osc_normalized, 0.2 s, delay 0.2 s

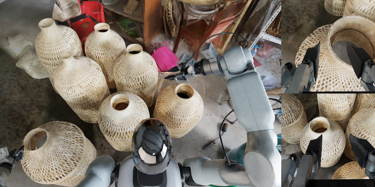R 397 -88 987, 29 71 -64, 93 -38 0, 41. L 115 685 717, 71 27 -66, 39 -92 3, 39. Camera -103 31 1614, 53 1 -85, 1 -100 -1

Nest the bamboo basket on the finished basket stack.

[0.000, 0.000, 0.000, 0.000, 0.000, 0.000, 0.09, -0.006, -0.002, 0.013, 0.005, 0.000, 0.004, 0.14]
